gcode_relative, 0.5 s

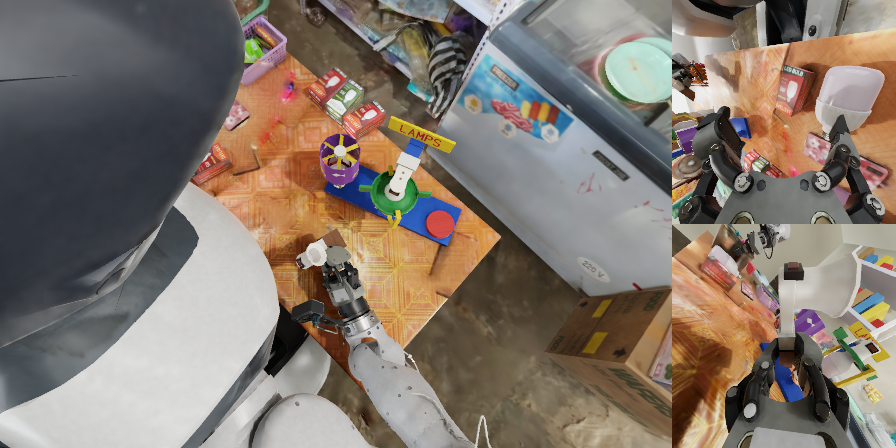R 230 -57 167, 33 93 14, 54 -32 78, 20. L 207 423 148, -37 -58 -73, -9 80 -59, 117. Camera 128 -177 925, 20 19 -96, 71 -71 1

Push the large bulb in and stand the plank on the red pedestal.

T1 G91 G1 X-3.3 Y-14.5 Z7.9 A-4.7 B-11.9 C5.5 S0.0
T2 G91 G1 X-4.2 Y46.2 Z-31.7 A3.5 B-7.8 C-6.5 S118.2
